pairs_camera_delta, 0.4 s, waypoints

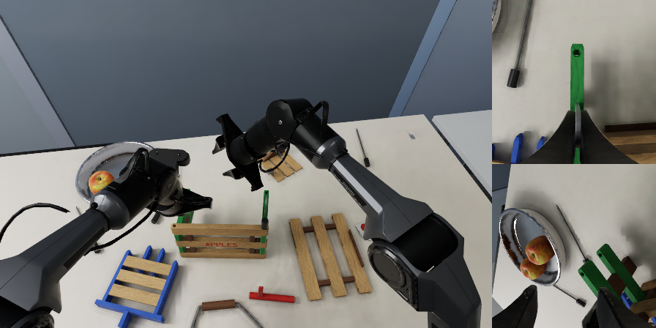R -50 -5 703, -54 25 80, 44 90 1, 43. L -147 92 710, 4 28 96, 100 6 -6, 3. Camera 746, 0 -65 -76

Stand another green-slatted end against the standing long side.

R: position x=+0 y=+0 z=+0 rotation rx=-0.1 ry=+0.0 rz=+0.0 grip=+1 | L: position x=-1 y=+1 z=-1 rotation rx=+0.0 ry=-0.3 rz=-0.2 grip=+24
